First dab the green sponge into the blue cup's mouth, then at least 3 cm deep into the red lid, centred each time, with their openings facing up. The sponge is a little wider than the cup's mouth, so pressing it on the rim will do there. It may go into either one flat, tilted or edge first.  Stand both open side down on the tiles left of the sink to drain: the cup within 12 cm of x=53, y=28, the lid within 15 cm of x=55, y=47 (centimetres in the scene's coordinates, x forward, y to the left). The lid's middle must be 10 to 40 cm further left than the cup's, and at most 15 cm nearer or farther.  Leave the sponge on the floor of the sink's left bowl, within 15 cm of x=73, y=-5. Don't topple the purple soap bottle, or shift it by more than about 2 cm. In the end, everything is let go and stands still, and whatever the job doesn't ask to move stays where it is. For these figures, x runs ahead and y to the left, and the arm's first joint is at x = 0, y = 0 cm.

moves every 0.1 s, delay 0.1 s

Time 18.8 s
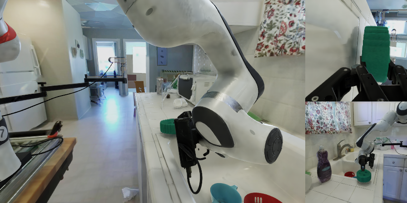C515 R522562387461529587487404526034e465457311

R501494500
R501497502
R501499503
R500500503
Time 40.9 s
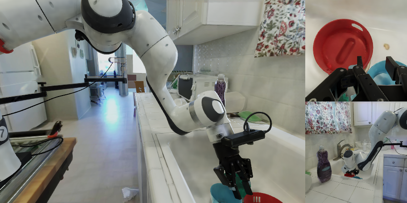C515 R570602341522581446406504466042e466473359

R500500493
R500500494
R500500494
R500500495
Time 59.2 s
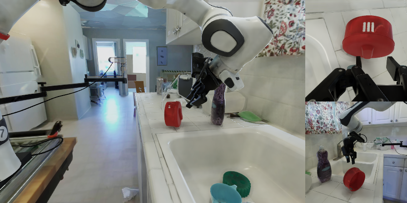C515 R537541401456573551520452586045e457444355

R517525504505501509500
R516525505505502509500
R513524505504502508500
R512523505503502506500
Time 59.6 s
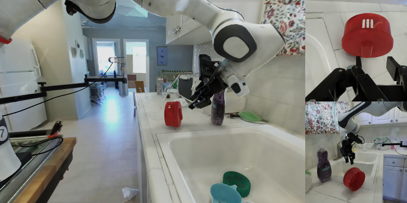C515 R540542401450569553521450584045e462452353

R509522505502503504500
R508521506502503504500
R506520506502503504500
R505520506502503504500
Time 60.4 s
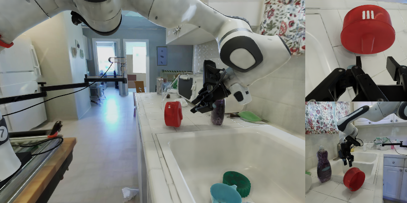C515 R542547402448565556525450582045e466460351

hold
R500497500
R499496500
R498497499
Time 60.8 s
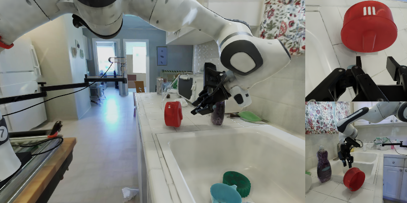C515 R543548402448565556526450583045e467462351

R497498499
R497498499
R497499498
R497499498
R497499499
R497499499
R491506505502501499500
R485514511503501498500
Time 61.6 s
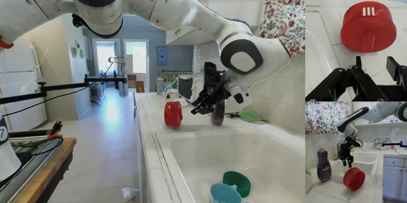C515 R543547402448565556526450582045e466462351

R479523519505502497500
R477528525506502496500
R482523521505502496500
R484519518503501496500
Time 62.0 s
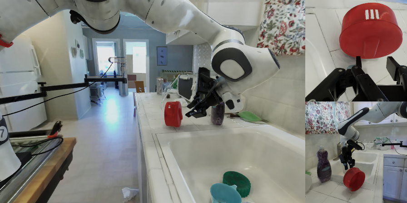C515 R537553406449563559527447580045e465459354

R487514515502501496500
R492509511502501496500
R494507509502501496500
R496507508502501496500
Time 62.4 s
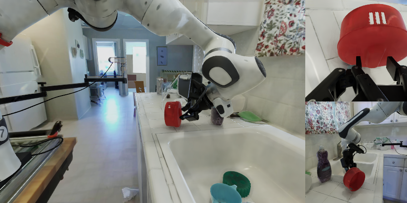C515 R532557410449562560527446580045e463456356

R499506506501501496500
R501505505501501496500
R503504504501501496500
R504504504501501496500
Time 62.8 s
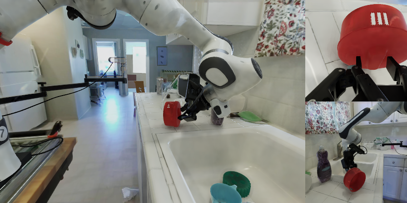C515 R531557411449562560527445579045e462455357

R504504504501501496500
R504504504501501496500
R503504503501501497460
R502502502500500498460
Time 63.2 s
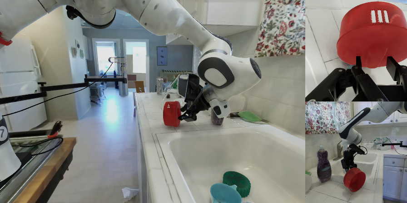C515 R531558412451562561527444579044e462454357

R501501501500500499460
R501500500500500499468
R501500500500500500478
R500500500500500500478
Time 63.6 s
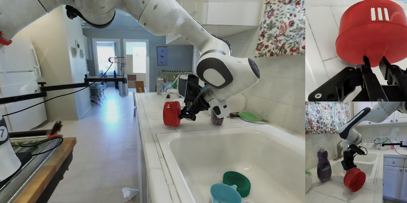C515 R531558412452563561526444579023e462454357

R500500500500500500478
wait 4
R500493500
R500487500
R500482500
R499479499
R498483499
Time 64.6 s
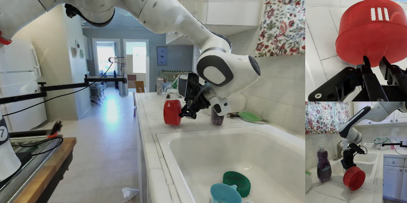C515 R532556412453563561525443578023e461453357

R497489498
R496494497
R495498497498500503490
R496498497498500503490
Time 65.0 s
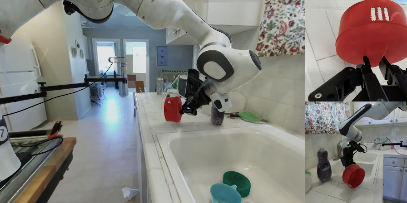C515 R533553413453563562525442578023e460451357

R496498497498499503490
R497497498
R498498498
R499498498
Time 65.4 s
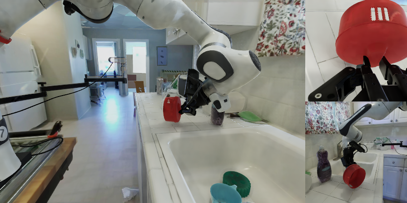C515 R532553413452563562526443578023e460451357

R501499498
R501500499
R502500499
R502501500
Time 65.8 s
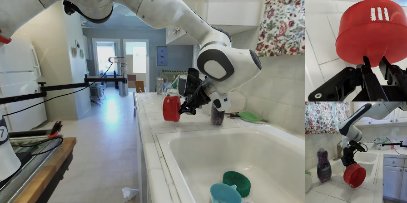C515 R531552412451563561526444579023e460451357

R501502500
R501502500
R501503500
R501503500
R501503500
R496500508498500494490
R492498517496500489490
R485495528493501481490
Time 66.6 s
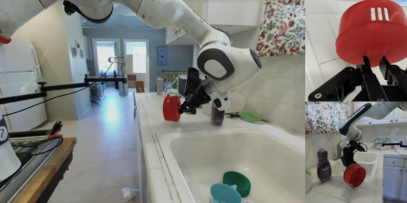C515 R531552413452564560525445579023e459450358

R476489535491501476490
R469484537490500473490
R464482533489500472490
R462484527489500472490
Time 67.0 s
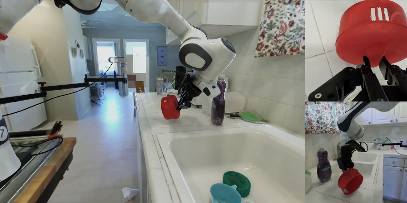C515 R530551426467578553514448584022e449441366

R462487522490500472490
R464491517490501473490
R466493515489501473490
R468496513488501474490
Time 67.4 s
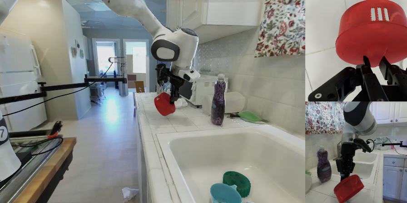C515 R523548438491589544500456590022e434429372

R470497513488501474490
R472499513489501474490e462485508
R474500512489501473490e462491513
R475501511489501473490
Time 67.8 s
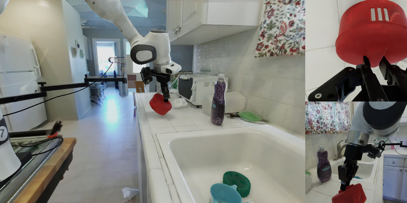C515 R516548447516593533490468594022e422425377

R477500512489501473490
R479502514489501472490
R482504516489501472490
R486506516489500472490
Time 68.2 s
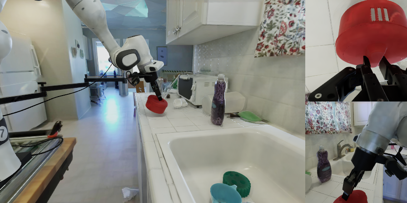C515 R509548454538590523485482597022e408428386

R491506514490500473490
R498505509491500477490
R503506504493500481490
R508506501495500485490
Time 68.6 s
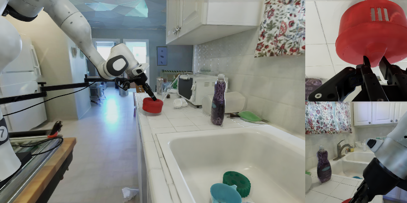C515 R502551460556582515483494598022e389438397

R510505499496500488490
R510505499497500490490
R509502498498500492490
R507504497499499494490
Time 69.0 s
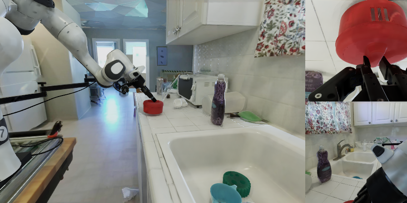C515 R502553461563577511483500599022e381447402

R506505496500499496490
R505506495500499497490
R505505495
R504503495
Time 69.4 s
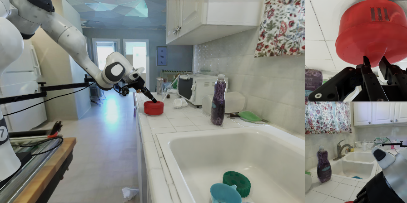C515 R503554462565575510483502598022e380450403

R504502496
R504502496
R503502496
R503502496
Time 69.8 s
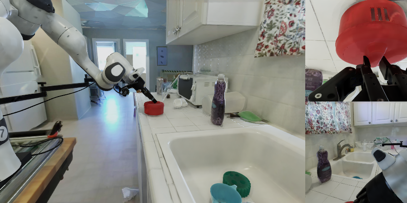C515 R503554462566575510482502598022e380451404

R503502495
R502503495
R501502495
R499501497
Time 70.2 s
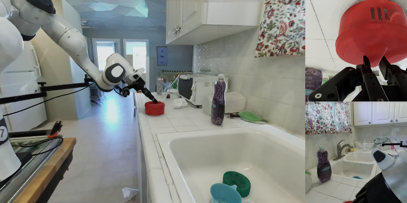C515 R504555461567574511482502598022e380451404

R498500499
R498499500
R498499500
R498498500
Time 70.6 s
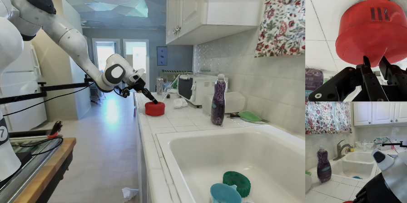C515 R504555461567574511483501598022e380451404

R498498500
R498499500
R498499500
R498499500
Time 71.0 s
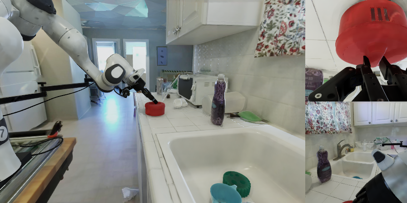C515 R504555461567574511482502598022e380451404

R498499500
R498499500
R498499500500501500530
R498499500500501500530
R499500499500501500530
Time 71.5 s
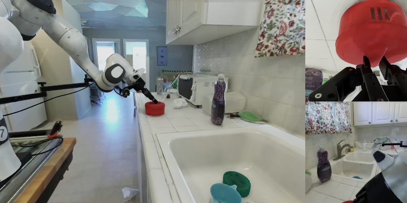C515 R504555461567574511482502598027e380451404

R499500499500501500521
R500500498500501500512
R501500498
hold
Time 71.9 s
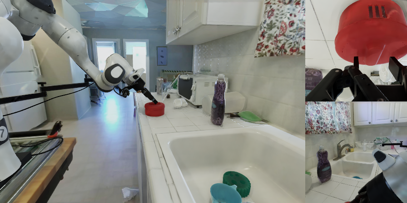C515 R504555461567574511482501598052e380451404

hold
hold
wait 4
R495486499
R491471498
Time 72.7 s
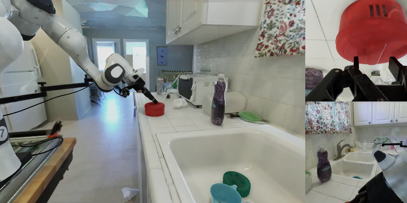C515 R504555461567573511482501598052e379451403

R491462490499500502500
R491459481498500505500
R500475468497500508500
R509491460495499510500
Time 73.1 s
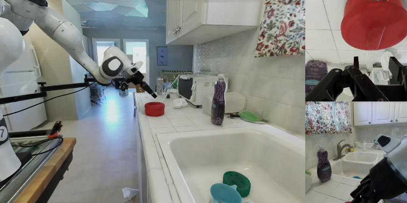C515 R503545458567574509485501599052e376446400

R516503455494498511500
R514505468496497508500
R516507471497497508490
R515508473497496508490
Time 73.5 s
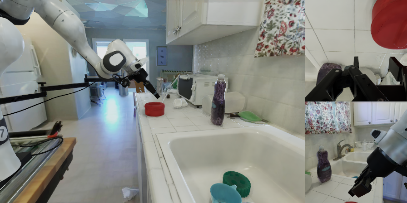C515 R507544445561579504487505599051e381438396

R517510469497496508492
R514507477498496506500
R516507475499496506500
R517507474499496506500
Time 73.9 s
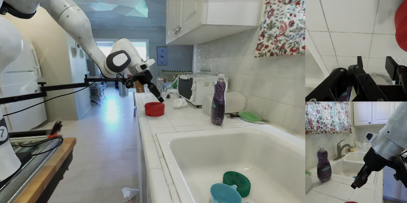C515 R511547434556583501487507599042e389434394

R520509469499496506500
R517505477499496504500
R519505475500496503500
R519505474500496503500
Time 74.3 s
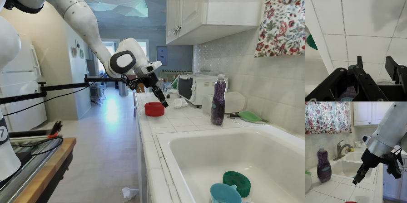C515 R516551424551586499487509599042e398431391

R521508469499496503500
R519505476500496502500
R521505474500496501500
R521505473500496502500
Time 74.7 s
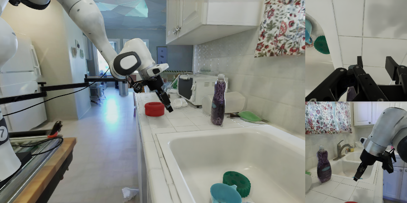C515 R520554414547588497487510599042e405429388

R523507468499496502500
R520504475500496501500
R522505473500497501500
R522506472500497501500
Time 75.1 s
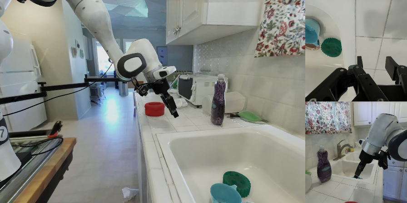C515 R525557405543590496486511598042e413428385

R525508467499497502500
R522505474499497501500
R525506473499497501500
R526508474499496501500
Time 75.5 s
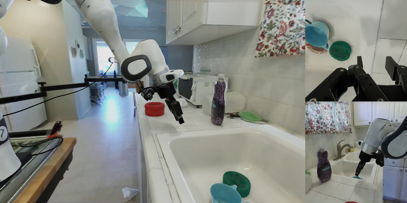C515 R529560394540591495486512598042e420428381

R529512470499496502500
R531517467499497502500
R533521465498497502500
R533524467498497502500
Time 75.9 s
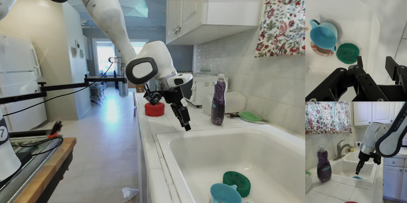C515 R534564385537593494485512598042e428429377

R533531470497498503500
R533537472497498503500
R533541473496498503500e542533492
R532546475496498503500
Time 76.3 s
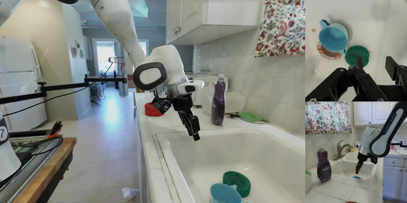C515 R539570375534594493485512598042e437432373

R532549476496498504500
R531550477497499504500
R527540485498499503500
R525538487498498502500
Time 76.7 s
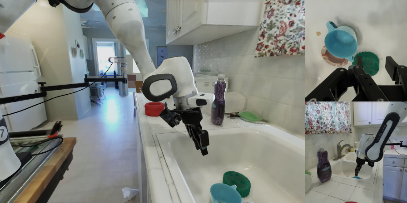C515 R545580368530595490485515598042e445440371

R523536489498498502500
R521534490499498502500
R520532490499498502500
R519530490
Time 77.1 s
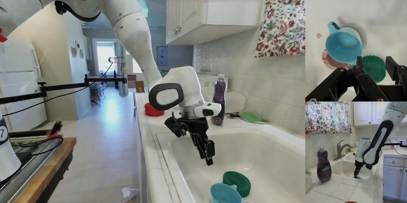C515 R548587365528595489485516598042e451446371

R517526491
R514521494
R513519495
R512518495499498501500
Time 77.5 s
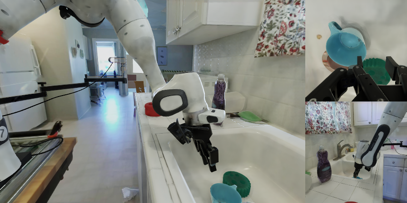C515 R551592363527596489485516598042e453450370

R512519495
R512520494
R512520493
R511518493
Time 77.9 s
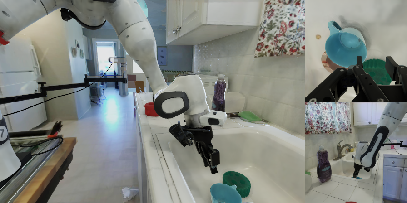C515 R551594362526596488484516597042e454452370

R510515494
R509513496
R508512497
R508511497
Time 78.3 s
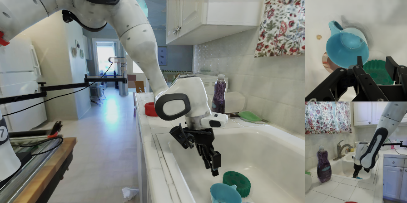C515 R552595361526596488485517597042e455454370

R507511497
R507510496
R505508497
R503505499
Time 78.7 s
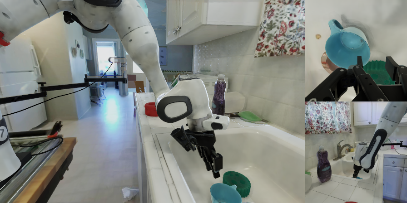C515 R553597361526596488483516597042e457455369

R501501501
R500499502
R499498502
R499498501
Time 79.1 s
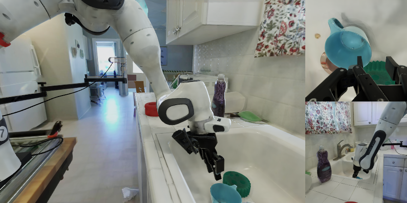C515 R554598361526596489483516597042e458457368

R498498500
R498498500
R498498500
R498498500
R498498500
R498498500
R500510498499497501500
R502521497499494501500
R505534495499494501500
R510543494499494500500
